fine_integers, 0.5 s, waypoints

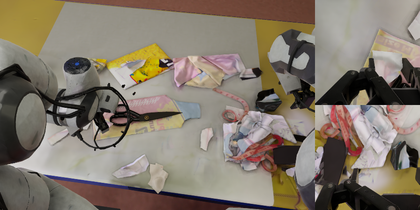R 455 -349 219, 0 0 -100, 95 31 0, 88. L 339 260 70, -1 0 -100, 77 64 -1, 45. Camera -75 -4 968, 50 7 -86, 14 -99 0
45458,-34867,21904,18392,25462,15,8840,33892,26019,7028,-13332,-28367,108,4462

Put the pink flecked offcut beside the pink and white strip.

45455,-34880,21904,18396,25460,13,8802,33721,36766,7107,-13581,-28267,70,441
